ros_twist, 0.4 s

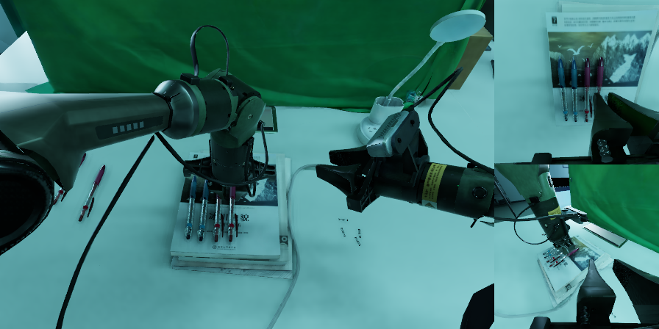R 335 -88 173, 57 72 -40, 78 -63 -1, 36. L 341 71 83, 14 2 -99, 0 -100 -2, 16. Camera 5 53 518, 68 -2 -73, 2 -100 4

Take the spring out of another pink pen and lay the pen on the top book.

right_twist: {linear: {x: 0.000, y: 0.000, z: 0.000}, angular: {x: 0.00, y: 0.00, z: 0.00}}
right_gripper: {position: 0.036}
left_twist: {linear: {x: 0.023, y: 0.126, z: 0.000}, angular: {x: 0.00, y: 0.00, z: 0.00}}
left_gripper: {position: 0.015}
